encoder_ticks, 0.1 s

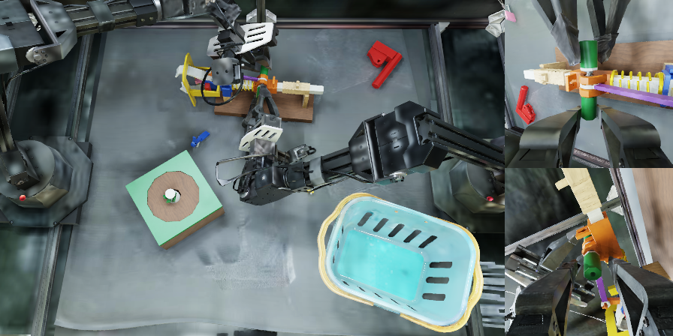R joints 4 50 -5 96 -98 68, 177 -3 95, 100 -8 2, 5 38 -92, 30. L joints 35 24 -2 -26 50 145, 243 -9 98, -10 -47 -88, 10 87 -47, 16. Camera -248 -5 862, 32 2 -95, 2 -100 -2
2098,2611,1989,3140,931,2822,30,2446,2321,2026,1750,2617,3701,16

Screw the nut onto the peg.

2101,2609,1988,3148,930,2713,31,2446,2321,2026,1750,2617,3701,0
